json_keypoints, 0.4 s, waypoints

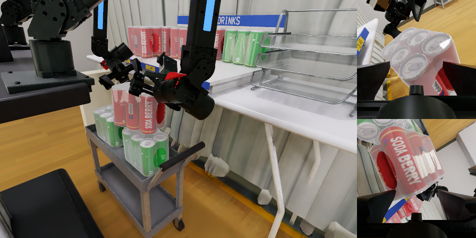R 238 -195 4, 17 93 -34, -83 32 46, 86. L 252 -36 6, -15 -95 -27, -88 25 -40, 86. Camera -86 -667 205, 61 65 -45, 73 -68 2
{"right": {"points": [217.4, -306.5, 44.3, 281.7, -212.2, -20.2, 194.2, -178.4, 28.2]}, "left": {"points": [269.9, 78.2, 38.4, 205.3, -22.5, -15.1, 298.2, -49.3, 27.4]}}

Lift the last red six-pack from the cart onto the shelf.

{"right": {"points": [201.9, -284.9, 86.0, 258.3, -184.9, 22.6, 175.3, -156.6, 81.5]}, "left": {"points": [284.9, 67.3, 94.1, 222.6, -36.0, 42.8, 310.0, -61.4, 96.3]}}
